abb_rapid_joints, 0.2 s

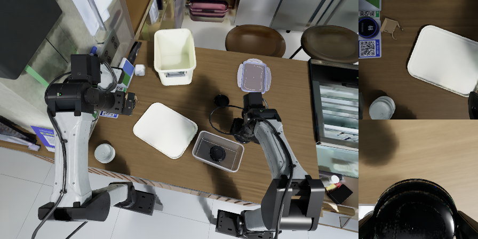R joints 11 94 72 -57 4 20, 332 -175 114, 20 -3 -98, -15 -99 0, 71. L joints 13 76 99 -84 5 11, 273 277 320, 49 1 -87, 1 -100 -1, 98. Camera -11 -10 873, 42 13 -90, 22 -98 -4
T_ROB_R: MoveAbsJ [11.4,94.4,72.2,-56.8,4.0,19.8], vmax, fine, tool0;
T_ROB_R: g_MoveTo 71.4;
T_ROB_L: MoveAbsJ [12.9,76.4,98.8,-83.8,5.5,10.8], vmax, fine, tool0;
T_ROB_L: g_MoveTo 97.6;

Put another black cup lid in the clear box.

T_ROB_R: MoveAbsJ [16.5,90.0,69.7,-56.0,6.4,27.2], vmax, fine, tool0;
T_ROB_R: g_MoveTo 65.4;
